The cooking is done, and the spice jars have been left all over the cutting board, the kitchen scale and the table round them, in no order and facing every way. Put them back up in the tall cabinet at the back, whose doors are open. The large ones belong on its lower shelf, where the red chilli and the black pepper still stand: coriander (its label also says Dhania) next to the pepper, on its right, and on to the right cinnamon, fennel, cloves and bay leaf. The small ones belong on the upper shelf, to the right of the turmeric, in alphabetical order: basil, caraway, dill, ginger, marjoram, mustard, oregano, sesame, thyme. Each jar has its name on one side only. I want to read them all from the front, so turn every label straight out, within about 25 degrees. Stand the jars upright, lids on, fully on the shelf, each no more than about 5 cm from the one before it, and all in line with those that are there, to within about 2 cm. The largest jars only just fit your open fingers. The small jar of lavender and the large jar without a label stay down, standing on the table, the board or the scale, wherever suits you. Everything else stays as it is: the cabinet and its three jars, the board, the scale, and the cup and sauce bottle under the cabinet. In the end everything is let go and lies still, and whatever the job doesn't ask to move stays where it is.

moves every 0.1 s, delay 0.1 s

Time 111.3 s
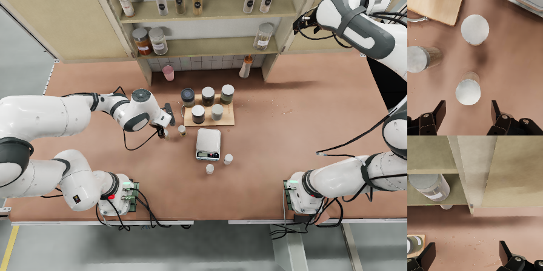C569 R616647430499593536600500503084e636594288 L440733347500600499531500405065e376592280

L500499504
L500499503
L501499502
hold
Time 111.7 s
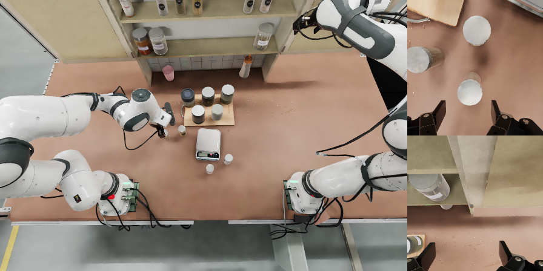C569 R616647430499593536600500503084e636594288 L440733348500600500531500405065e376592280

hold
hold
hold
hold
hold
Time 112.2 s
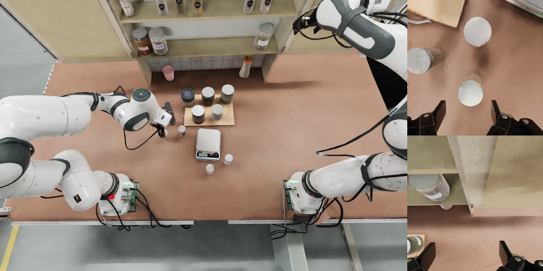C569 R616647430499593536600500503084e636594288 L440733348500600500531500405065e376592280

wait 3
L501507500
L503514500
L503527500
L504537500
L504541499
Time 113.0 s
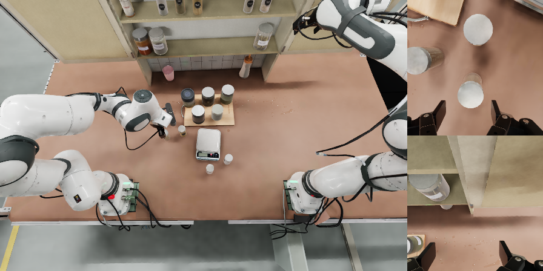C569 R616647430499593536600500503084e636594288 L440736349499600500531500405065e379593283

L503540497
L503532496
L503523497
L504513497499500497460
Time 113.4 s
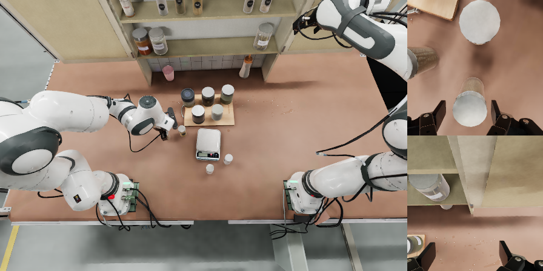C569 R616647430499593536600500503084e636594288 L440747349497600500531501405065e388595289

L505505498500500497460
L505500499500500497460
L505498499500500497472
L504499498500500497479
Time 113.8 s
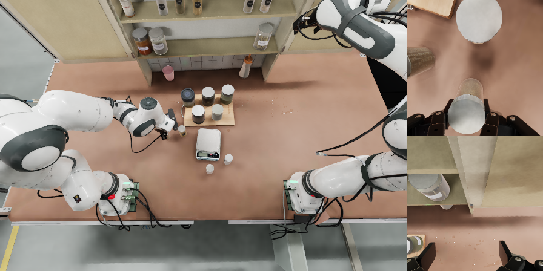C569 R616647430499593536600500503084e636594288 L440750349498600500531500405043e391595291

L504499498500500497479
L502487497500500498479
L500476496
L498456497500498499490
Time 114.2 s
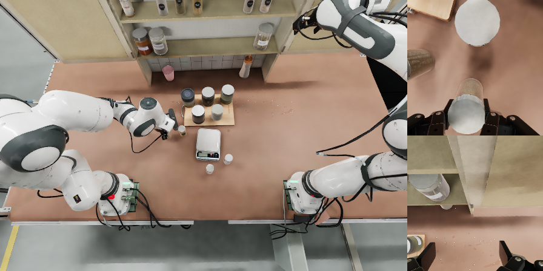C569 R616647430499593536600500503084e636594288 L441749349499600500530500405043e390595290

L496438497500497499490
L507420497501490499490
L516410496501484500490
L535416496502477501490
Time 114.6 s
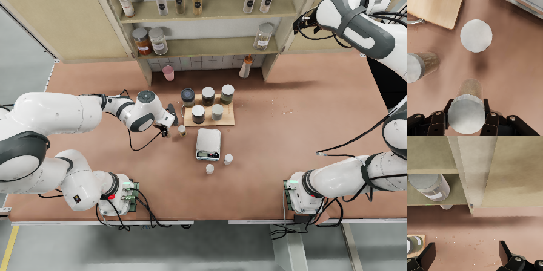C569 R616647430499593536600500503084e636594288 L444735348501600498535498406043e382593284

L551428496502472502490
L568453496502467502490
L579474497500464503490
L586497498499463503490
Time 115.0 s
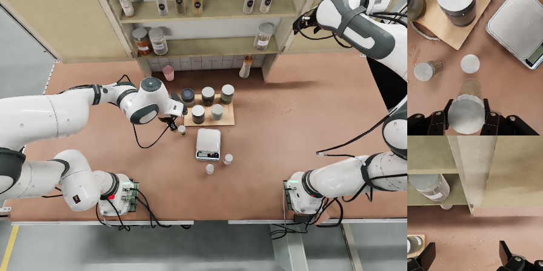C569 R616647430499593536600500503084e636594288 L460714346503600501559499419043e377592278

L589513501498463504490
L589529503497463504490
L587538504497464504490
L575544506498468503490
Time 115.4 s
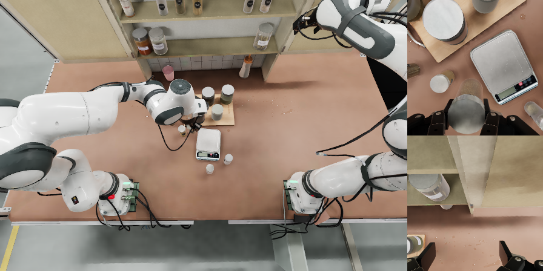C569 R616647430499593536600500503084e636594288 L486715343502600501584498446043e393595285

L564546507499472502490
L543539508500480501490e544527527
L526530508500487501490e528520521
L512514509500493501490
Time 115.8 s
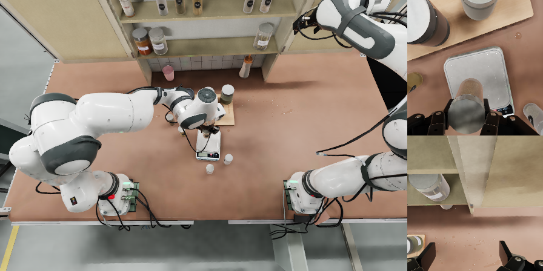C569 R616647430499593536600500503084e636594288 L504729341500600499595499467043e412603293

L502502512501495501490
L499495513502496500490
L497493511502497500490
L496495508502497501490
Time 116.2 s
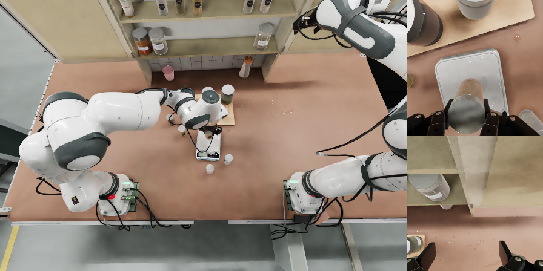C569 R616647430499593536600500503084e636594288 L507733342501600498596499470043e415606296

L496495507502498501490
L496496506502498501490
L496496505
L496497503
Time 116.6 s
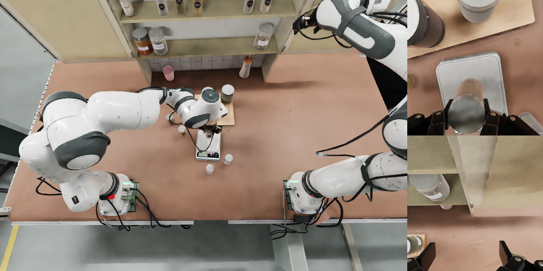C569 R616647430499593536600500503084e636594288 L507732344501600499596499472043e415606296

L497497501
L497498499
L497498498
L497499498
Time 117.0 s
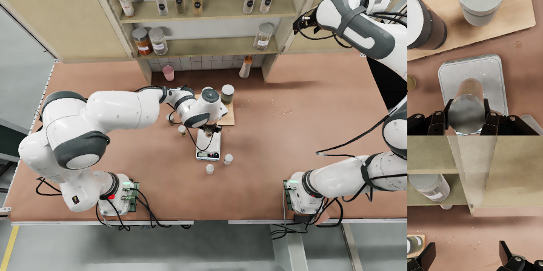C569 R616647430499593536600500503084e636594288 L507732344501600500596499473043e415606296

L497500499
L498500499
L498501499
hold
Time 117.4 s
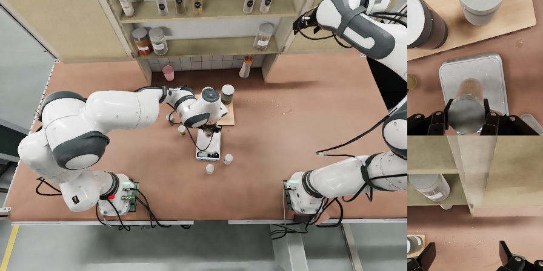C569 R616647430499593536600500503084e636594288 L506731344500600499596500473043e415606296

hold
L500508499
L501515499
L502520499
L503523500
L506523502
L507522502
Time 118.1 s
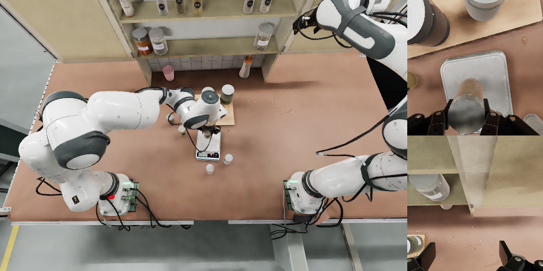C569 R616647430499593536600500503084e636594288 L505734343499600499596501473043e415606296

L508518503
L508516503
L508512503
L508510503
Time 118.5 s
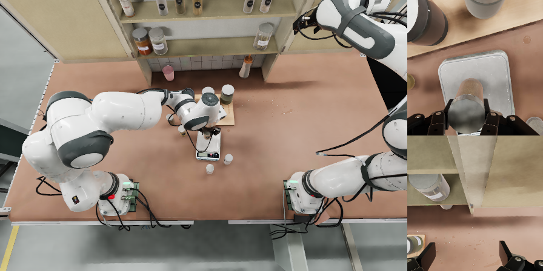C569 R616647430499593536600500503084e636594288 L505737343499600499596501473043e416607297

L508509503501500498522
L508509503501500498522
L508509503501500498522
L506508502501500499515
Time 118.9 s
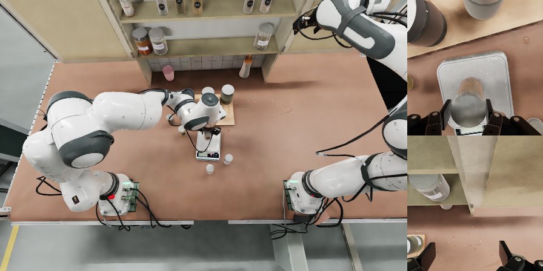C569 R616647430499593536600500503084e636594288 L505738343499600499596500473056e417607297

L503496501
L500483499
L500463499503499499500
L498445498505497499500
